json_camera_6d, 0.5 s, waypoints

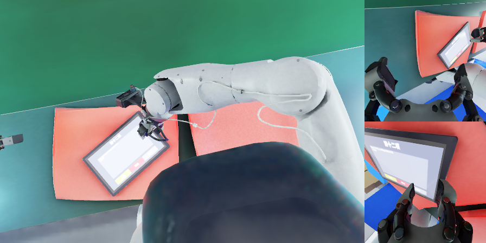R -114 36 907, -33 44 83, 64 -54 54, 44. L -484 48 780, 44 -18 88, 88 -11 -46, 119. Camera 958, 0 -15 -99
{"right": {"position": [-0.114, 0.036, 0.907], "rotation": [-0.691, -0.714, 0.107, 0.643, -0.541, 0.542], "gripper": 0.044}, "left": {"position": [-0.484, 0.048, 0.780], "rotation": [-0.179, -0.977, -0.112, 0.881, -0.109, -0.460], "gripper": 0.119}}

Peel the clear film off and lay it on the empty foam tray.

{"right": {"position": [-0.110, 0.031, 0.901], "rotation": [-0.681, -0.722, 0.117, 0.636, -0.505, 0.584], "gripper": 0.020}, "left": {"position": [-0.484, 0.048, 0.779], "rotation": [-0.179, -0.978, -0.111, 0.881, -0.109, -0.460], "gripper": 0.121}}
